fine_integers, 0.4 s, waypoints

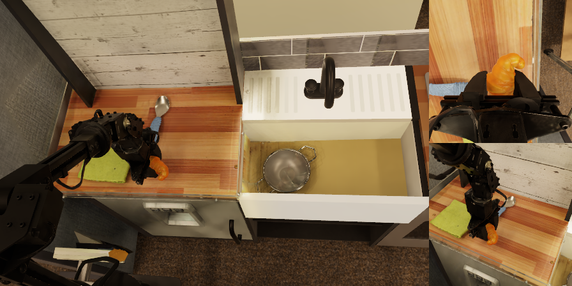R 248 -1 46, -1 0 -100, -99 11 1, 31. Camera -2 -251 700, 40 18 -90, 7 -98 -17
24784,-131,4569,20886,-23306,-85,3136

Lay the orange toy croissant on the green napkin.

26824,6235,5561,20834,-23640,102,836
